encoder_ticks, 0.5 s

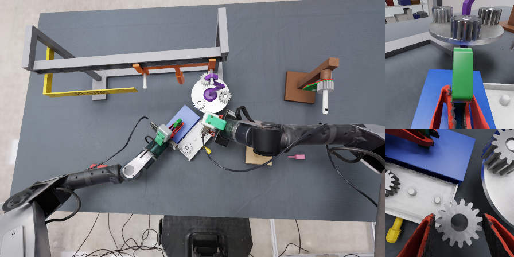R joints 19 146 -56 -45 -61 30, 405 -42 103, 31 49 -81, 91 -41 10, 41. L joints 8 136 -63 135 36 -94, 420 83 67, 72 -66 -24, -68 -74 -1, 10. Camera 304 -8 717, 15 7 -99, -2 -100 -7
2268,3709,1415,1536,1353,2384,41,2139,3593,1328,3584,2456,979,10

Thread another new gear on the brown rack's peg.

2177,3431,1553,1244,1400,2133,25,2139,3593,1328,3584,2456,979,0
